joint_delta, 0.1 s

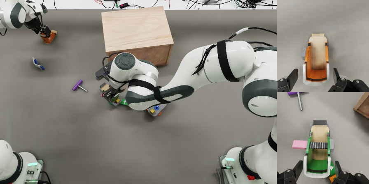R joints 35 33 28 -105 -23 144 32, 334 84 105, 8 18 -98, 70 -71 -8, 70. L joints 13 45 -14 -87 9 138 18, 745 526 63, 12 -5 -99, -37 -93 0, 74. Camera -60 -3 1028, 40 -3 -92, -3 -100 2

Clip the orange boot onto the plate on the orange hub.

R500500500501500500500501 L498502499505499498500501
